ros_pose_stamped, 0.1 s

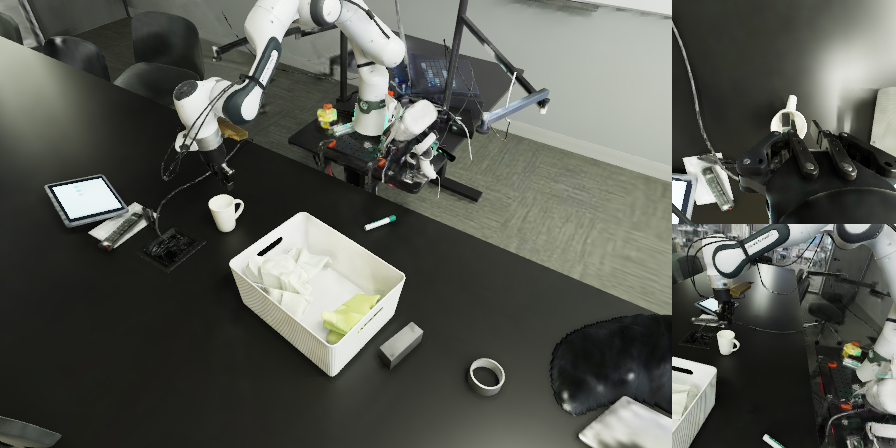R 668 -102 182, -16 3 -99, 9 100 2, 30. Camera 1337 848 1061, -57 -44 -69, -61 79 0
pose: {position: {x: 0.6683, y: -0.1020, z: 0.1823}, orientation: {x: -0.043, y: -0.996, z: -0.013, w: 0.079}}
gripper: {position: 0.0296}

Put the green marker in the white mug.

pose: {position: {x: 0.6013, y: -0.0442, z: 0.1758}, orientation: {x: -0.077, y: -0.992, z: -0.013, w: 0.104}}
gripper: {position: 0.0299}
